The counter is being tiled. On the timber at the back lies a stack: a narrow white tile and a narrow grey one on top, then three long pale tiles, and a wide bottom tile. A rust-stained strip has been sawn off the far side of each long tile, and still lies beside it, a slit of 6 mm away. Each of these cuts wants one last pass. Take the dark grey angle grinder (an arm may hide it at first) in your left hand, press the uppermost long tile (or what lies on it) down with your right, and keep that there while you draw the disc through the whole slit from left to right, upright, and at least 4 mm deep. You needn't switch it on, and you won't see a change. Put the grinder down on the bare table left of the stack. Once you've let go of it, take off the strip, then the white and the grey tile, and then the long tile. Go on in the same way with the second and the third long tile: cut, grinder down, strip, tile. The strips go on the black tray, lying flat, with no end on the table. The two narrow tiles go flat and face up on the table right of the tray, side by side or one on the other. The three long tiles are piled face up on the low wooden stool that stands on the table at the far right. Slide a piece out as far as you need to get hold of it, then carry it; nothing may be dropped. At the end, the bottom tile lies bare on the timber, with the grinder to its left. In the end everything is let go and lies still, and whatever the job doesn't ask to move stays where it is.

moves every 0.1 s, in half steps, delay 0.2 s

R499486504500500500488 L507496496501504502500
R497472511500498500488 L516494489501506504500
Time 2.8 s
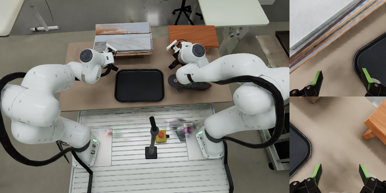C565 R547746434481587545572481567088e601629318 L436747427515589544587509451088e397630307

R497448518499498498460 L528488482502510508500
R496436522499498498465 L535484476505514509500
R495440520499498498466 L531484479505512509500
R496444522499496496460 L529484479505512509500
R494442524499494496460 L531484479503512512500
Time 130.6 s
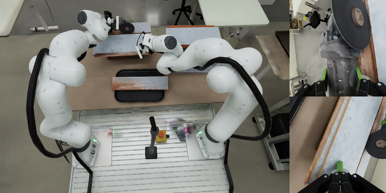C565 R493729458458570558459429557000e582637344 L439721501530571564497568426062e407645351

R502508499 L573500506
R502508499 L558502506
R502508499 L545506504
R502508499 L545504506
R502508499 L573500506
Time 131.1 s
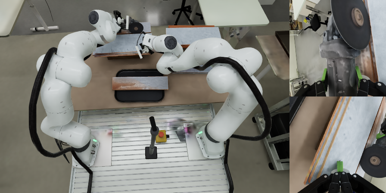C565 R493729458458570558459429557000e582637344 L455722502531571564497568426062e413648353

R502508499 L557502505
R502508499 L543504506
R502508499 L541504507
R502508499 L550500507
R502508499 L549502505
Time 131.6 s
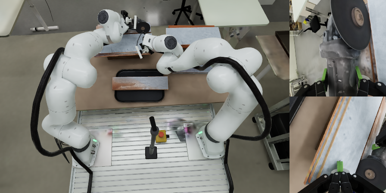C565 R493729458458570558459429557000e582637344 L468722503530571564497567426062e418651355

R502508499 L529504506
R502508499 L529500506
R502508499 L532500503
R502508499 L518502503
R502508499 L508502506
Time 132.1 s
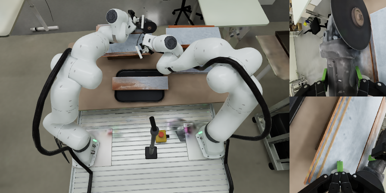C565 R493729458458570558459429557000e582637344 L480722503530571564497567426062e423654356

R502508499 L508502506
R502508499 L518500503
R502508499 L518500503
R502508499 L512502505
R502508499 L508500506
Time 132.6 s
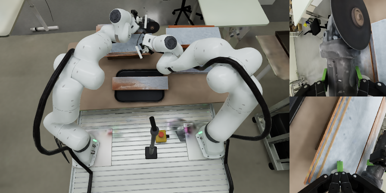C565 R493729458458570558459429557000e582637344 L484722503530571564497567426062e425655357

R502508499 L507500504
R502508499 L503500503
R502508499 L499502502
R502508499 L497502503
R502508499
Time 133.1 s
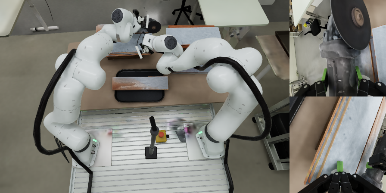C565 R493729458458570558459429557000e582637344 L486722503530571564497567426062e426656357

R502508499
R502508499
R502508499
R502508499
R502508499
